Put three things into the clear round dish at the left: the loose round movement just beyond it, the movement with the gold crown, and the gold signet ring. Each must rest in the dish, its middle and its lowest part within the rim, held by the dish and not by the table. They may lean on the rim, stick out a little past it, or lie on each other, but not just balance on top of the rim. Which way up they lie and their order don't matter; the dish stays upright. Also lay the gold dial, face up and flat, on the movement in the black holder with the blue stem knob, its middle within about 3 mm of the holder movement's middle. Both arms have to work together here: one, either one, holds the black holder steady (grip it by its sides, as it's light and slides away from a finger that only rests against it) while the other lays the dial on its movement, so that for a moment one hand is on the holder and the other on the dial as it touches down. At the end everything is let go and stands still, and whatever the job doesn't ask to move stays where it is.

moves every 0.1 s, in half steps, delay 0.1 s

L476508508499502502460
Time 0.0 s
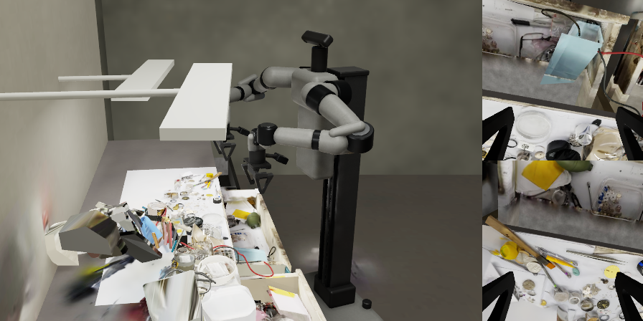C520 R484679743502600499532498405089e520620819 L515676656500600498535498406089e590620623

L449514518500504506460
L430516523498506510460e443540517
L423512523498508510480e437522515
L422508521498508510500
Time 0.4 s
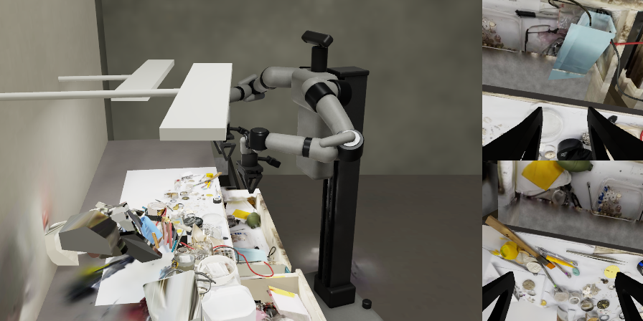C520 R484679743502600499532498405089e520620819 L506682661499600498531498405034e582627626

L420508520500506513500
L426514526500508511500e439514520
L430518523499508508500e440500519
L424508521498508510500
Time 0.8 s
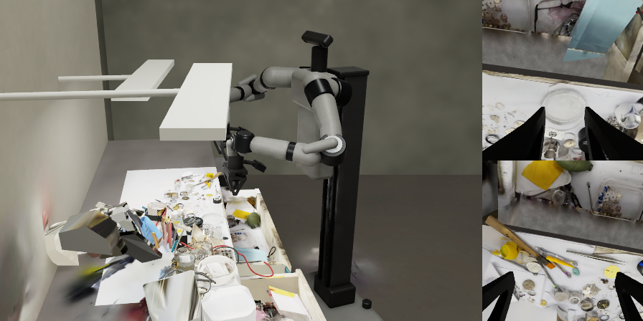C520 R484679743502600499532498405089e520620819 L492686666493600497526499403034e570632630

L420506520498506512500
L429514531501508509500
L431518530501508509500e441492527
L428516529501508509500e439484527
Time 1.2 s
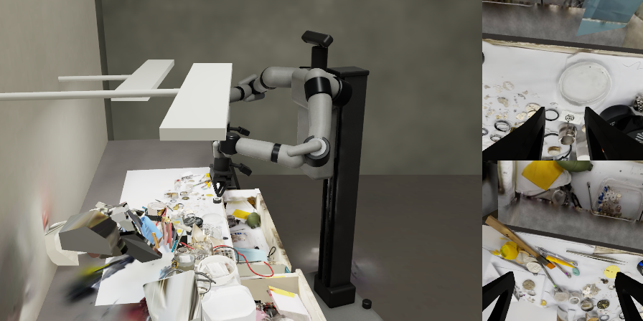C520 R484679743502600499532498405089e520620819 L478690671487599497521500402034e559634637

L422508521498506510500
L422508522498506510500
L429512531501508509500
L430514530501508509500
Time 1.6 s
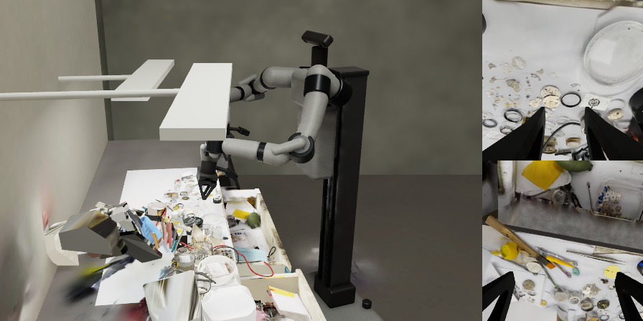C520 R484679743502600499532498405089e520620819 L464694674482598496516499401034e548634645

L428512527501506509500
L430512530502506507500
L436512530502506507500
L456502520502506505500
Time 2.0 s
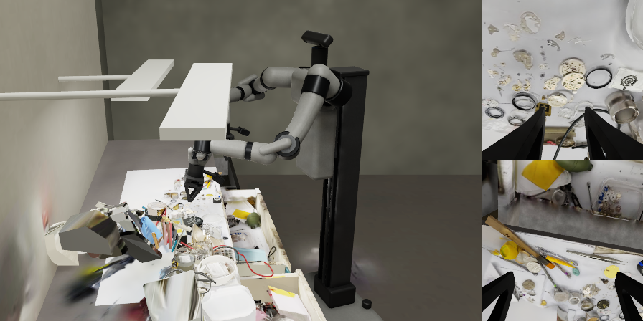C520 R484679743502600499532498405089e520620819 L451698679477597496513498401034e538635655

L464502517502504505500e472476519
L463504508501504504500e472472519
L466506507498502506500
L470502512
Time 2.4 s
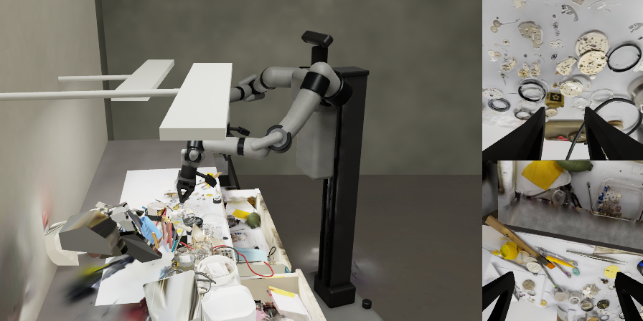C520 R484679743502600499532498405089e520620819 L445700681475597496509498400034e532631660

L473500509
L480502503501500503500
L484502503
L489504500
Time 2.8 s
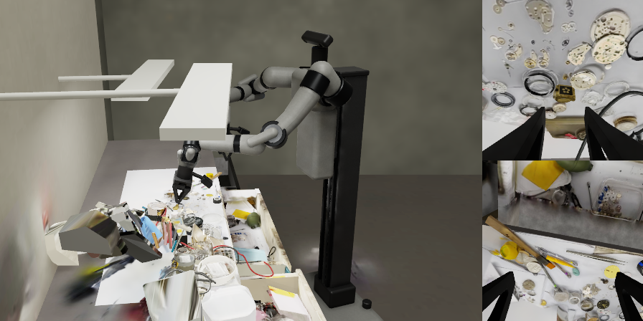C520 R484679743502600499532498405089e520620819 L441701683474597497508499400034e529629664

L494506500
L494508500
L494508500
L494506500
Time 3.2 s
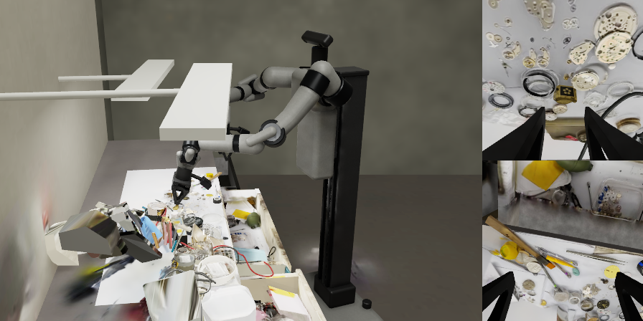C520 R484679743502600499532498405089e520620819 L441702683474597497509499400034e528629665

L494500500
L494498498
L494498498e499490496
L496498499
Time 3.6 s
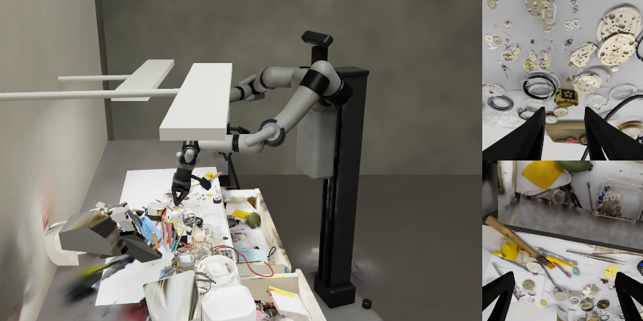C520 R484679743502600499532498405089e520620819 L441703683474596496508498400034e528628665

L496496499
hold
hold
hold
hold
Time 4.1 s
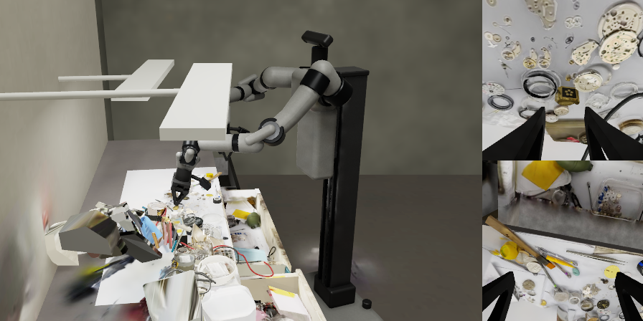C520 R484679743502600499532498405089e520620819 L440703683473596497509499400034e528628665

hold
hold
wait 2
L498508499
L496512499
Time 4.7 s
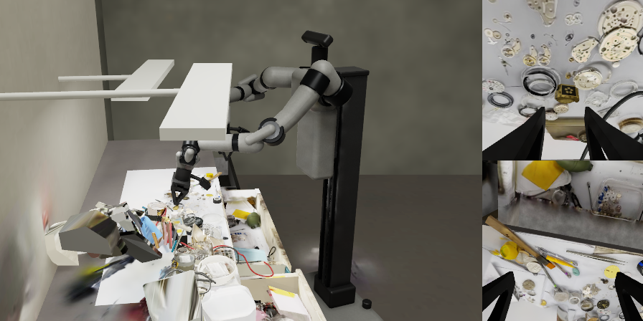C520 R484679743502600499532498405089e520620819 L440703683473596498509501400034e527627666

L496516494
L496508501
L496504501
L494506498e488474509
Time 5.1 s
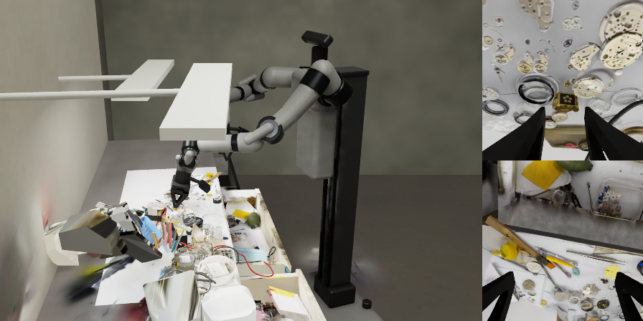C520 R484679743502600499532498405089e520620819 L440705683473596498509500400034e526625667

L495510496e485470512
L494506498
L495502502
hold
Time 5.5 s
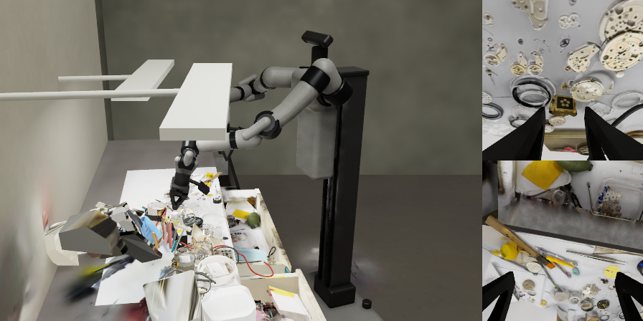C520 R484679743502600499532498405089e520620819 L439707682473596498509500400034e524622669

Le497488503
Le496488505
hold
L499498504
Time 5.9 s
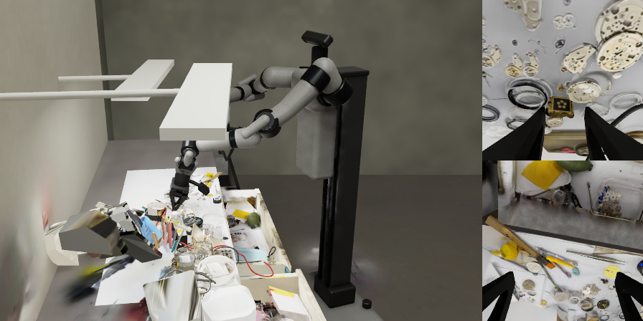C520 R484679743502600499532498405089e520620819 L439707682473596496509499400034e524621670

hold
hold
hold
hold
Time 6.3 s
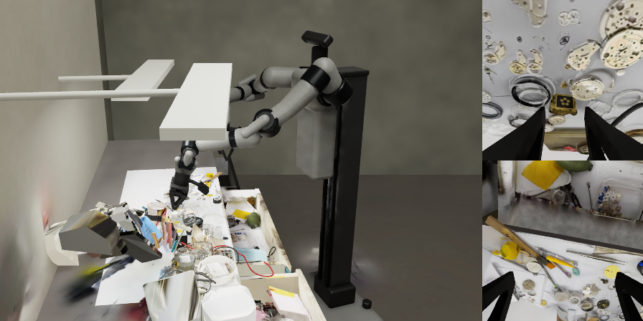C520 R484679743502600499532498405089e520620819 L439707682473596497509499400034e524621670

hold
hold
hold
L499500502500500500466
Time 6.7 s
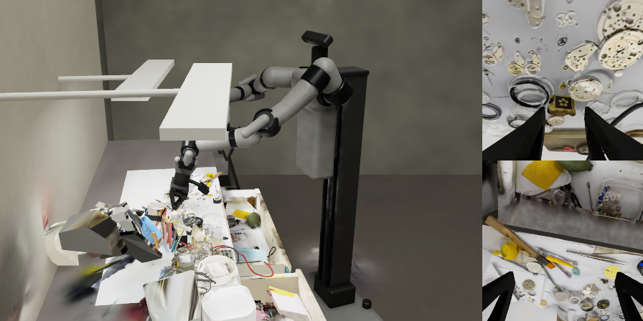C520 R484679743502600499532498405089e520620819 L439707682473596497509499400034e524621670

L499502502500500500466
L500500500499500502481
L501500498499500502481
L499500496500500500481
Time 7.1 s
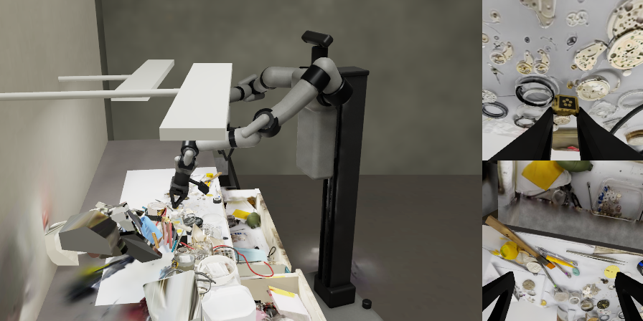C520 R484679743502600499532498405089e520620819 L438706683472596498508500400020e524621670

L499496496
L503488499
L507468498498500499490
L514450490498498499490
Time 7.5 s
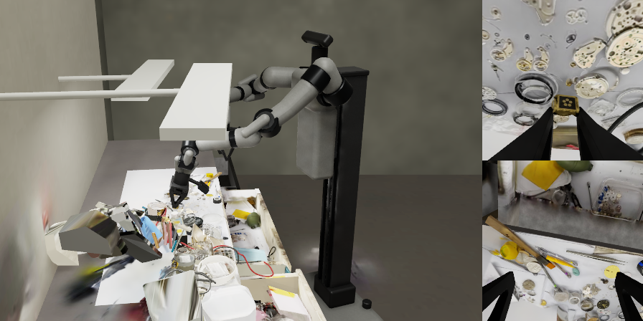C520 R484679743502600499532498405089e520620819 L439704684473596498509501400020e526621666

L539466469498492499490
L561490454498488499490
L577512447497484497490
L554518462497490497490
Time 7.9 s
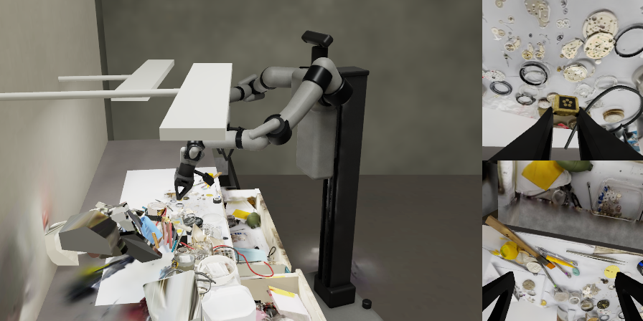C520 R484679743502600499532498405089e520620819 L447698678472596496516500401020e534623653

L549510471499490497490
L556502476500488500490
L569502468501488498490
L552512468499492496490
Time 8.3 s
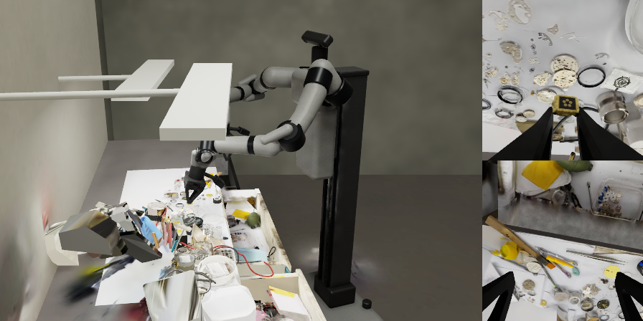C520 R484679743502600499532498405089e520620819 L456698672472596494524500403020e544625643

L553512471499492497490
L560502477500488500490
L570504470501488498490
L553510472499490496490
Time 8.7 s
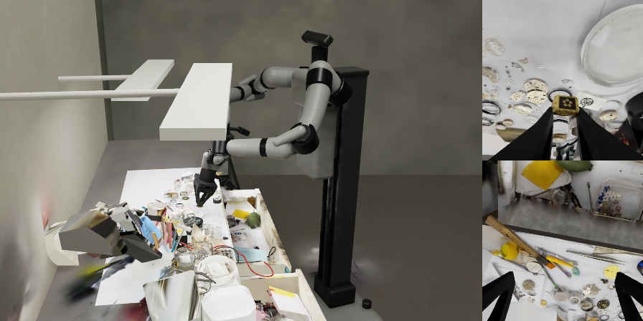C520 R484679743502600499532498405089e520620819 L466698666472596491531500405020e553624636

L545508482501492496490
L539504493503494499490
L539506491501494498490
L536510488501494496490
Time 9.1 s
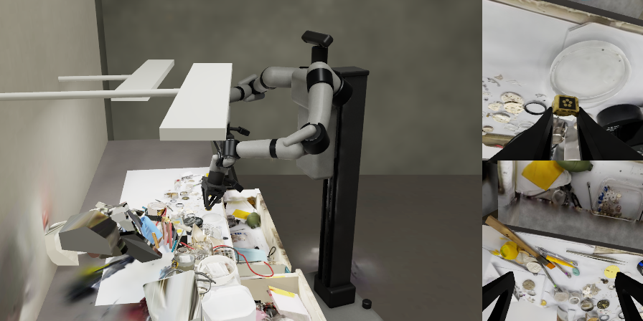C520 R484679743502600499532498405089e520620819 L472699662473596489536500407020e560622631

L532506495
L524504498501498498490
L518508502
L514514507
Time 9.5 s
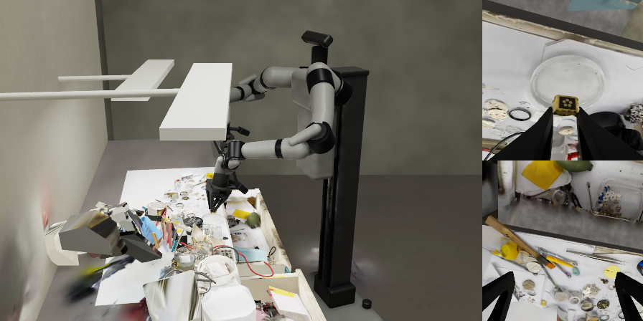C520 R484679743502600499532498405089e520620819 L476700660474596488538499408020e563621630

L512514507
L511514504
L509514505
L509514505
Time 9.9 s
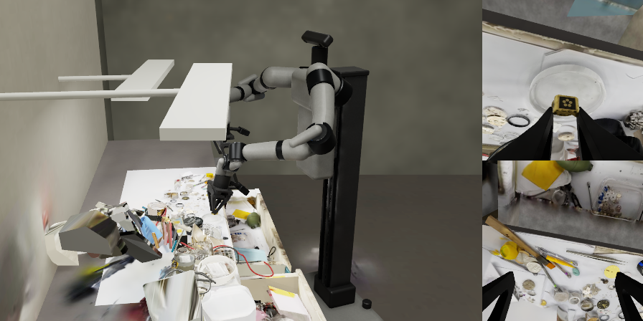C520 R484679743502600499532498405089e520620819 L477701660474596488538499408020e564622630

L509512503
L508506503
L506504502
L507504505
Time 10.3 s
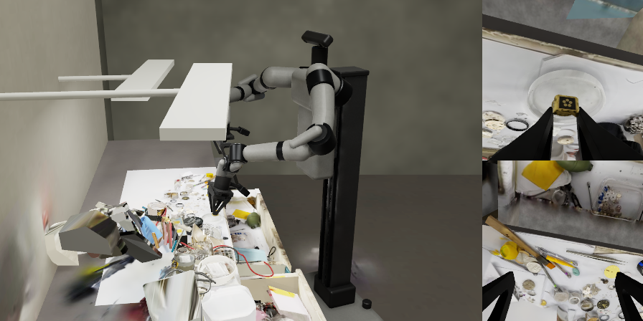C520 R484679743502600499532498405089e520620819 L477702660474596489538499408020e564622630

L507504505
L505502504
hold
hold
hold
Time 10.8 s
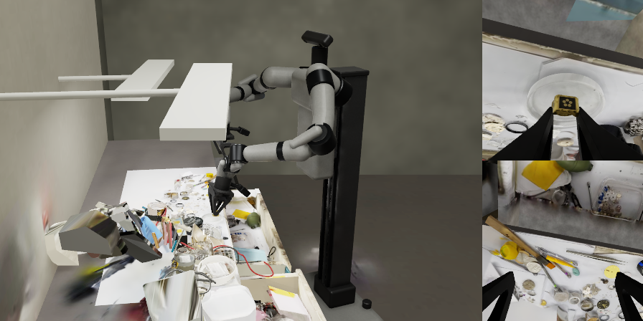C520 R484679743502600499532498405089e520620819 L478703660475596488538499408020e564622630

hold
hold
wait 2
L499508502
L500514500
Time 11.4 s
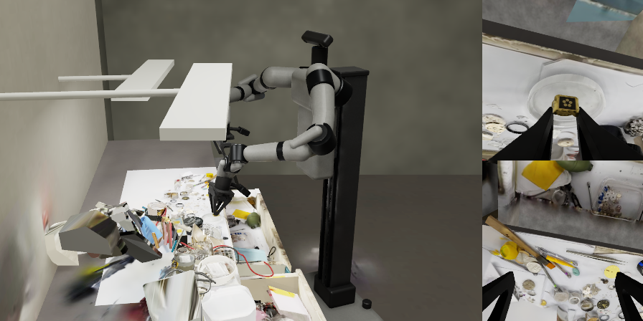C520 R484679743502600499532498405089e520620819 L478703661475596489538499407020e564623630

L501520498
L501520496
L501512498500498500514
L499506497500500500510
